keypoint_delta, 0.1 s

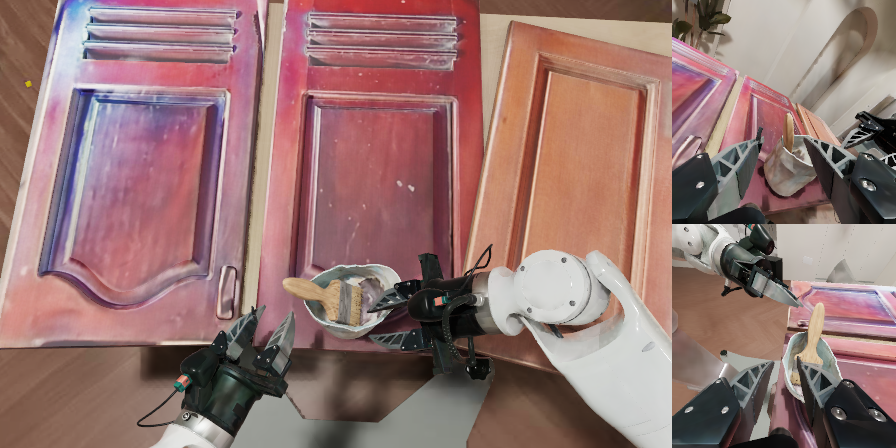R 61 818 115, -75 65 -7, -9 0 100, 28. L -83 828 121, 46 25 85, 79 -56 -26, 48. Camera 1001, 0 96 29, 100 0 0

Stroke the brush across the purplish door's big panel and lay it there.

R476526501511510502511511493 L500500500497503501504498499
